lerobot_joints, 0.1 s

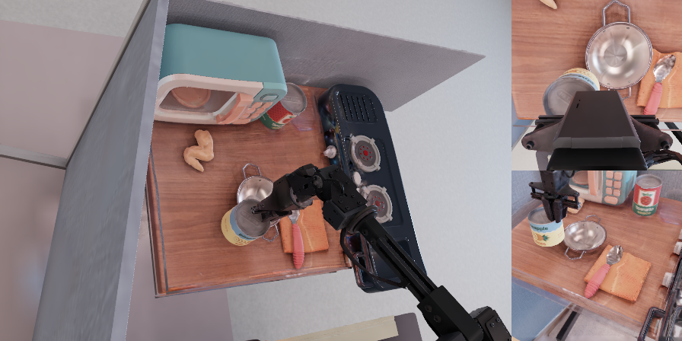R joints 17 8 17 1 67 13, 289 89 100, -4 -1 -100, 6 -100 1, 8. Camera 136 502 742, 29 -51 -81, -14 -86 49
{"j1.pos": 17.4, "j2.pos": 8.0, "j3.pos": 17.3, "j4.pos": 1.3, "j5.pos": 66.6, "j6.pos": 12.7, "grip.pos": 14}

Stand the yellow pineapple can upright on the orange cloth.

{"j1.pos": 3.6, "j2.pos": 2.7, "j3.pos": 20.9, "j4.pos": 1.7, "j5.pos": 65.7, "j6.pos": 1.6, "grip.pos": 0}
